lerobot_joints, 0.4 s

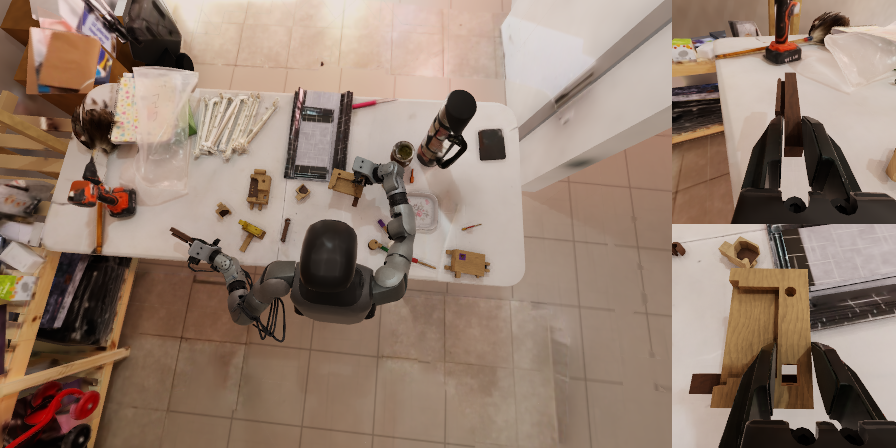R joints -76 -25 33 52 5 15 71, 379 -30 95, 12 67 -73, 98 -18 -1, 28. L joints 29 37 22 7 -63 -25 28, 81 510 79, 39 90 -20, 92 -39 3, 15. Camera -8 -13 1044, 21 3 -98, 12 -99 -1
{"right_j1.pos": -75.6, "right_j2.pos": -24.8, "right_j3.pos": 32.6, "right_j4.pos": 51.7, "right_j5.pos": 5.4, "right_j6.pos": 14.5, "right_j7.pos": 70.6, "right_grip.pos": 34, "left_j1.pos": 28.6, "left_j2.pos": 36.8, "left_j3.pos": 21.9, "left_j4.pos": 7.2, "left_j5.pos": -62.8, "left_j6.pos": -25.1, "left_j7.pos": 27.6, "left_grip.pos": 18}

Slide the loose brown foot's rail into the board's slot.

{"right_j1.pos": -77.6, "right_j2.pos": -24.4, "right_j3.pos": 31.1, "right_j4.pos": 52.2, "right_j5.pos": 6.1, "right_j6.pos": 17.4, "right_j7.pos": 69.0, "right_grip.pos": 16, "left_j1.pos": 28.6, "left_j2.pos": 36.8, "left_j3.pos": 21.9, "left_j4.pos": 7.2, "left_j5.pos": -62.8, "left_j6.pos": -25.1, "left_j7.pos": 27.6, "left_grip.pos": 0}
